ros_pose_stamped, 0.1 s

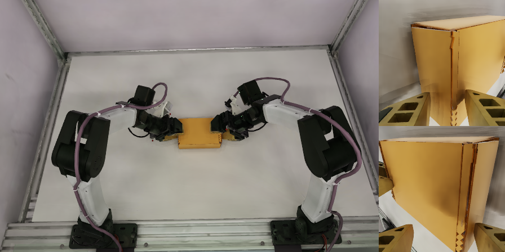R 318 -60 54, -2 69 -72, -1 -72 -69, 54. L 329 79 39, 1 -72 -70, 0 -70 72, 29. Camera -141 21 943, 49 2 -87, -1 -100 -3
right_pose: {position: {x: 0.3183, y: -0.0604, z: 0.0541}, orientation: {x: -0.927, y: 0.001, z: 0.009, w: 0.374}}
right_gripper: {position: 0.0538}
left_pose: {position: {x: 0.3292, y: 0.0787, z: 0.0386}, orientation: {x: 0.921, y: 0.004, z: 0.006, w: 0.389}}
left_gripper: {position: 0.0293}

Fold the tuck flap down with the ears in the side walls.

right_pose: {position: {x: 0.3202, y: -0.0566, z: 0.0577}, orientation: {x: -0.924, y: -0.007, z: 0.000, w: 0.381}}
left_pose: {position: {x: 0.3292, y: 0.0785, z: 0.0386}, orientation: {x: 0.921, y: 0.004, z: 0.007, w: 0.389}}
left_gripper: {position: 0.0298}
